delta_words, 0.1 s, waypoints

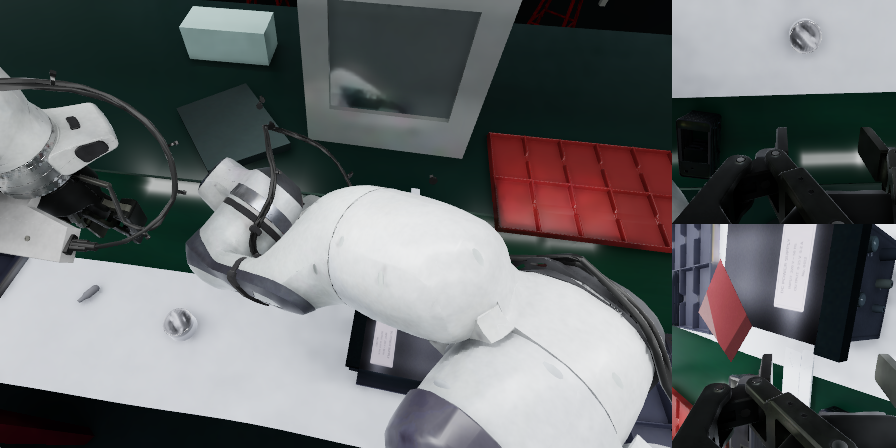R 37 686 293, 68 67 -29, -70 71 1, 77. L -326 490 309, 4 99 11, -98 2 18, 55. Camera 849, 0 83 55, 100 0 0

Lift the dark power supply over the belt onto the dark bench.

R left 20 down 30 near 20 tipaway 4 ccw 5 tipright 33 open 1 L left 35 up 16 away 25 tipnear 3 cw 2 tipleft 2 close 1
